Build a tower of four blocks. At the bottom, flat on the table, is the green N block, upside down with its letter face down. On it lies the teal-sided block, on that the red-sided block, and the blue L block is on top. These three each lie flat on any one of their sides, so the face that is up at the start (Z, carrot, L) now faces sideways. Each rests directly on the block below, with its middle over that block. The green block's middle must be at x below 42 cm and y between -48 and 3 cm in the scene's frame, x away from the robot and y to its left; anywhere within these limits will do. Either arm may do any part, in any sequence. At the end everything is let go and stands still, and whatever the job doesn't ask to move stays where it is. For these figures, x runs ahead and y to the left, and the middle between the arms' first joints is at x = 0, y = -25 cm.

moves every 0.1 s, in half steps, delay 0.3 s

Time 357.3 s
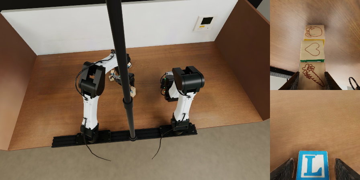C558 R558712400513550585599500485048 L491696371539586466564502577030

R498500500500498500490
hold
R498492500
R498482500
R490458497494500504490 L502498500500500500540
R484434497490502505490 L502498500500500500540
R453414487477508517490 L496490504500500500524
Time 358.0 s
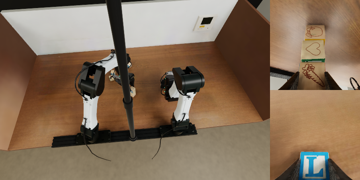C558 R558712401513550585599501484030 L491696371538587467564501577030

R423402486469514524490 L492482508
R389394478464520532490 L483456513
R377396473464526536490 L479430519
R364408462460532538490 L438428495516504505500
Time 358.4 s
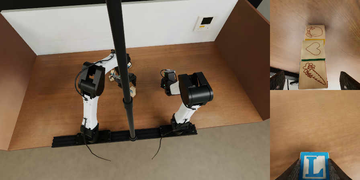C558 R555707395514569571598498482030 L491696371538587467564502577070

R356418458456534540490 L400440458523510511500
R348436453450536541490 L374462425525516519500
R343454443442534543490 L368488419525520525500
R345462439437534545490 L395508440521520527500
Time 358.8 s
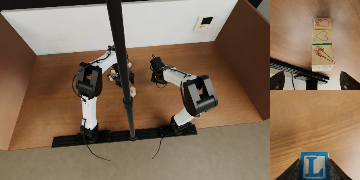C558 R536692386510589544596502473030 L485687368536587467564502577070

R347466437435532544490 L422514462519520527500
R363474438431532544490 L451514483511514519500
R373480439427528544490 L463514490505510514500
R401494448430526542490 L476512499501506510500
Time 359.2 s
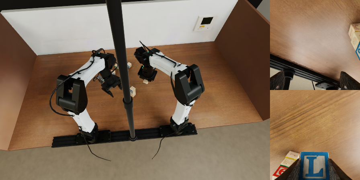C558 R513682378500599512590505457030 L468682355525594477569499572070

R420504457434524540490 L482510501500504506500
R448508469448518533490 L486508503
R467506480462512526490 L488506503
R481498487477508517490 L490506503
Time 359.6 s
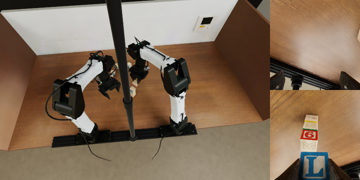C558 R497680371483596479582502442030 L464683353519596480572500569070

R485494489485504511490 L490506503
R488494493492502508490 L492506502
R492496494492500506490 L494506502
R494498494492500506490 L498506500
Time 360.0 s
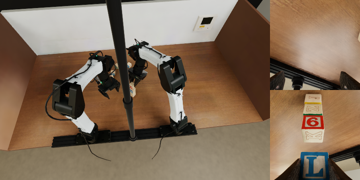C558 R493682369472589464578499437030 L463683353519596480573500569070

R494498494494500506490 L498504500
R496500496 L500504500
R498500496 L500504500
L500504498
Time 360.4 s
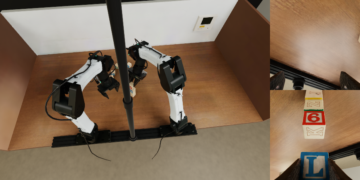C558 R492681369470588462577499437030 L462683353518596480573500568070

hold
hold
hold
R504506502
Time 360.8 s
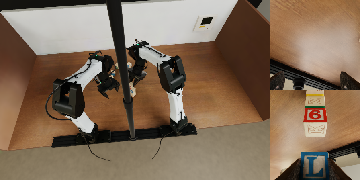C558 R492681368468587461577500436030 L462683353518596480573501568070

R506510506
R507518510
R505524510
R504526508
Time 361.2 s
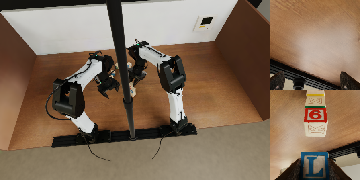C558 R492681369468587461577500437030 L462683353518596480573501568070

R502526502
R504524498
R504522496
R502518498
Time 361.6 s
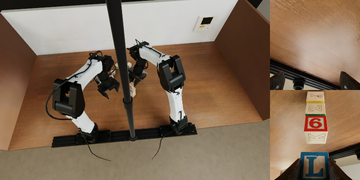C558 R493683370468586461577500436030 L462683353518596480573501568070

R502514498
R502512498
R502512498
R502512498
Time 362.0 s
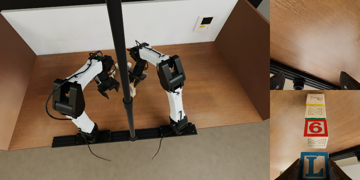C558 R493685370468586461577500437030 L462684353518596480573501568070

R502512498
R502508498
R502506498
hold
hold
